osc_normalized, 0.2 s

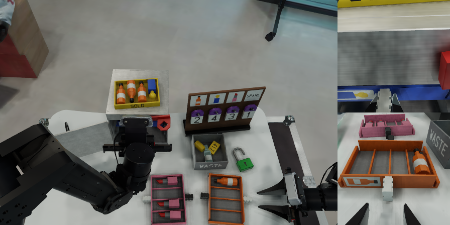R 204 -277 25, 12 94 -31, 99 -13 0, 34. L 379 49 129, 95 -4 -30, -4 -100 0, 12. Camera -28 -5 780, 57 -3 -82, -4 -100 1

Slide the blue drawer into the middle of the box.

[0.000, 0.000, 0.000, 0.000, 0.000, 0.000, 0.26, 0.002, -0.002, -0.004, 0.000, 0.000, 0.000, 1.00]
